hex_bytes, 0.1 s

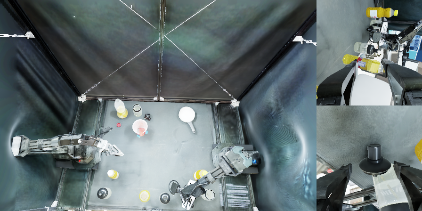R 241 1213 -12, 36 93 -3, 38 -11 92, 67. L -190 1023 192, 86 45 -23, 44 -89 -11, 41. Camera 1250, 2 90 44, 100 -2 0

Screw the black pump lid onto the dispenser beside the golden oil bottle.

8027FA80080080080001E800800800800800800672
